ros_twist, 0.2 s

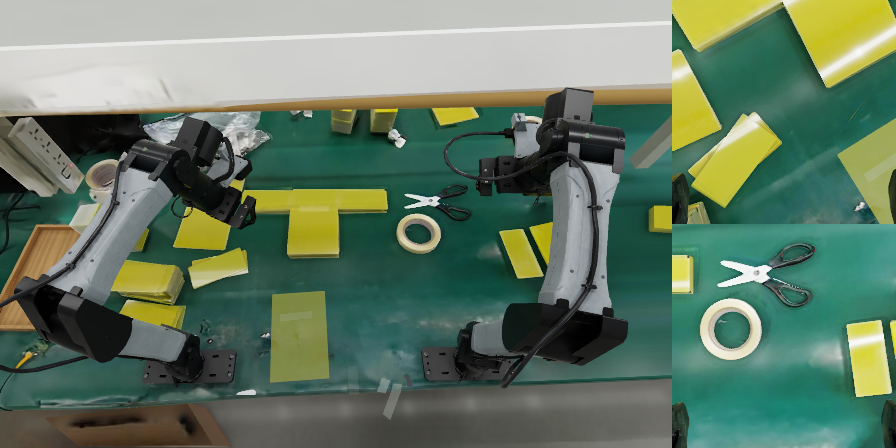R 276 -354 312, 45 2 -89, -1 -100 -3, 98. L 273 199 242, 27 -19 -95, -47 -88 4, 98. Camera -168 -30 894, 53 1 -85, -1 -100 -2

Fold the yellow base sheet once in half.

right_twist: {linear: {x: 0.000, y: 0.000, z: 0.000}, angular: {x: 0.00, y: 0.00, z: 0.00}}
right_gripper: {position: 0.098}
left_twist: {linear: {x: -0.156, y: -0.236, z: -0.135}, angular: {x: 0.12, y: 0.23, z: -0.81}}
left_gripper: {position: 0.098}
